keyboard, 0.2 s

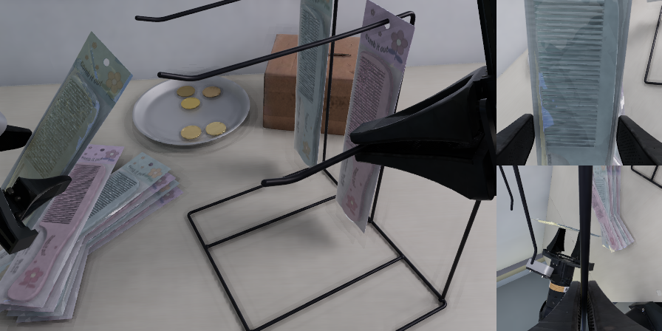R 71 167 191, -77 46 44, 27 86 -43, 4. L -225 291 315, 38 53 76, 67 41 -62, 60. Camera 450, -3 69 72, 100 4 0

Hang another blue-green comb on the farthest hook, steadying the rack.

R> x4 L> d10 r3 w1 k1 e4 l7 x6
